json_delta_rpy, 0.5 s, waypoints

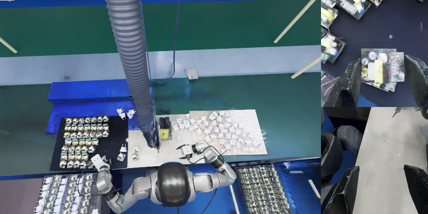R 151 -73 103, -14 79 -59, 99 17 -1, 51. L 145 416 72, 56 36 -75, 55 -84 0, 47. Camera 67 52 1064, 39 -3 -92, -6 -100 0

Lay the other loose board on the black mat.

{"right": {"position": {"x": 0.1, "y": 0.0, "z": 0.0}, "rotation": {"roll": 0.0, "pitch": 0.0, "yaw": -0.1}}, "left": {"position": {"x": 59.5, "y": -19.9, "z": -20.6}, "rotation": {"roll": -2.5, "pitch": 3.3, "yaw": -11.5}, "grip": 0.02}}
